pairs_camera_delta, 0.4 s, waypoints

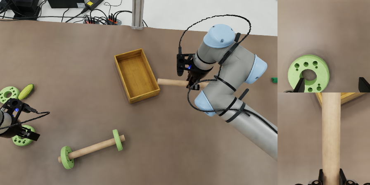R 225 -40 798, -4 39 92, 7 -92 39, 27. L -461 170 743, -4 39 92, 94 33 -9, 87. Camera 834, 4 -39 -92

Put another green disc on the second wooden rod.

R: position x=+0 y=+0 z=+0 grip=-19 | L: position x=-45 y=-7 z=+15 rotation rx=-0.7 ry=+3.3 rz=+7.7 grip=+1
